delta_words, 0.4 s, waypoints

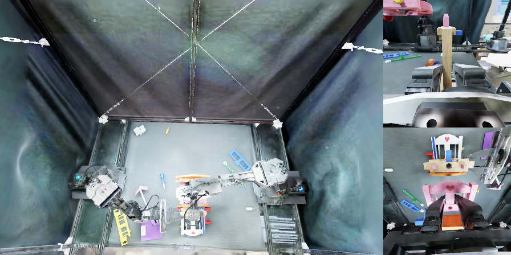R 31 1008 172, 2 100 -1, -100 2 -2, 22. L -21 1107 94, 100 -1 2, 2 -1 -100, 15. Camera 1215, 2 88 47, 100 -2 0

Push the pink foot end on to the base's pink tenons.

R right 2 up 5 near 6 ccw 1 tipleft 1 close 22 L close 15
